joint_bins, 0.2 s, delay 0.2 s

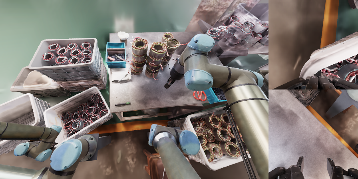R joints 75 -114 122 -99 -90 -60, 341 -266 984, 0 -1 -100, -71 70 -1, 48. L joints 158 -23 128 -195 -90 152, 19 724 439, 1 1 -100, 99 12 1, 0. Camera 73 7 1496, 42 -8 -90, -7 -100 5

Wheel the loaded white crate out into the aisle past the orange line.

128 128 128 128 128 128 141 130 129 130 126 129 130 0
